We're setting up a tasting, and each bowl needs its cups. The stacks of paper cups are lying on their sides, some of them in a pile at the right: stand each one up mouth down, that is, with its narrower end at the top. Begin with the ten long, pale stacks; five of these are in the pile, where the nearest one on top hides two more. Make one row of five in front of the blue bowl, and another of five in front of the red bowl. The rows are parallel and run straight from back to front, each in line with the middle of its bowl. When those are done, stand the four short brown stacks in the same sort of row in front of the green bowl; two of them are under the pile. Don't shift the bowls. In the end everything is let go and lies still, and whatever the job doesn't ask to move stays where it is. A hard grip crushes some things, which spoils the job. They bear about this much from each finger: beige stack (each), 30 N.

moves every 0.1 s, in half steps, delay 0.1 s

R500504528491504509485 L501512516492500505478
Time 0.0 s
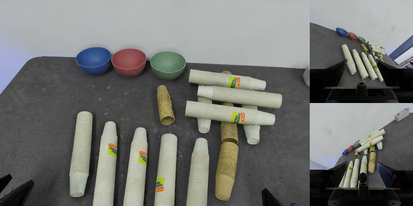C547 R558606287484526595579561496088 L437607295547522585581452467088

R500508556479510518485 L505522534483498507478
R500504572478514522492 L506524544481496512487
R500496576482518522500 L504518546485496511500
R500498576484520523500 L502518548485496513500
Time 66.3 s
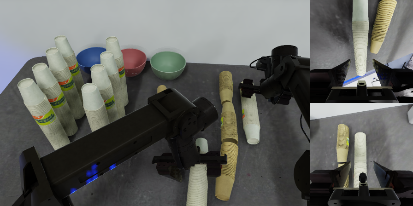C547 R589637382506586550598506479067 L527638308530594482593467482067

hold
L502496502
hold
hold
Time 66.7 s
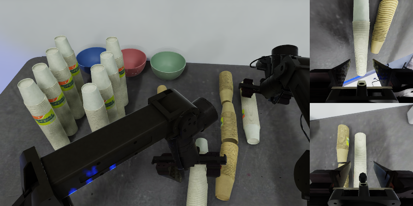C547 R589637382506586550598505479067 L527638308530594482592467482067

hold
hold
R494524506 L506524494
R487548513498498498500 L511548489
R487564517 L517554491
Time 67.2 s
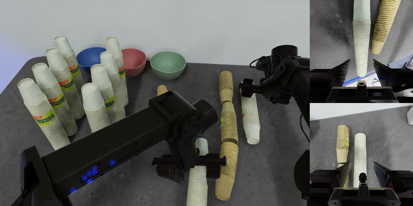C547 R589639383507586551598505479067 L527643306528594481593468482067

R489572515 L524544494
R497552512 L520528500504500496500
R503534512 L516522501
R501524508502500500491 L508518501502500498491
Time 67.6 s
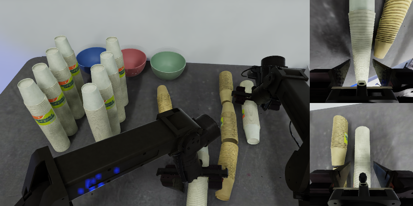C547 R588648385506586550598504480067 L530650305530594482593467482067

R500522502500500502491 L504514500500500500491
R500514500500500502482 L504506502500500498482
R500506502500500502482 L504500502500500498482
R500504500500500500482 L502500502500500498482
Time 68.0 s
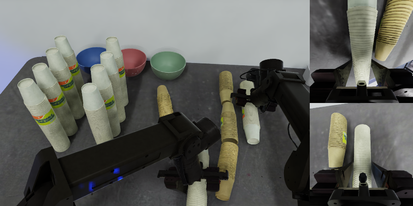C547 R588651386506586550598504480049 L531651305530594482592467482049

R500504500500500500485 L500500502500500500485
R500488494500500502487 L500484498500500500487
R497470490500500502488 L500466494500500500488
R498440480500500500491 L499438486500500500491
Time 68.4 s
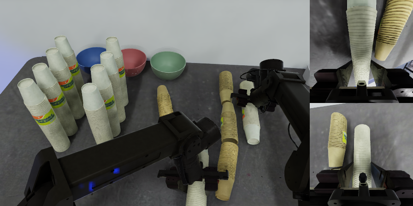C547 R588650385506587549598504480047 L530650305529594482593468482046

R496416476 L499416482500500498491
R497440484 L499438486
R498476494 L498470494
R498504496 L498494498
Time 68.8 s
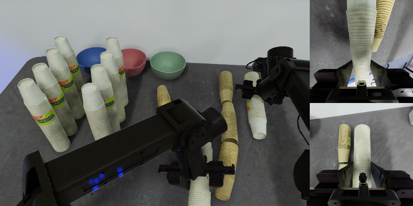C547 R587638382507586551598504480047 L530640303530594482593467482046

R498508496 L500496498
L500496500
L500496500
L500496500
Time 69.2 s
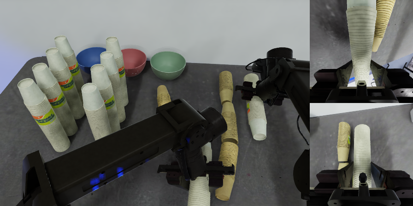C547 R587639382506586550598504480047 L530640303529594482593468482046

L502496500
L502494500
L502494500
hold
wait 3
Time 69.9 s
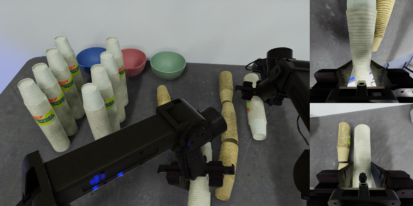C547 R587639382506586550598504480047 L530639303530594482593467482046

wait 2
R488484495496494496490 L495480514510500501490
R477468490493488491490 L490458527520498500490
R462464481491480485490 L481446542528496502490
R456472473486474481490 L476444550532496501490
R466478475489478483490 L477458544526498502490
